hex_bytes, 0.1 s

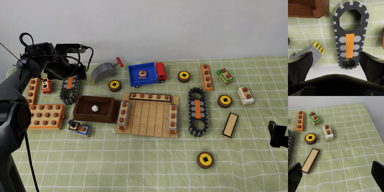R 352 507 216, 10 64 77, 99 0 -13, 100. L -310 633 502, 4 94 34, -100 2 7, 89. Camera 711, -4 84 54, 100 5 0

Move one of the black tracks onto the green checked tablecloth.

8008008008008008000008028248077EE7FB7E91AD
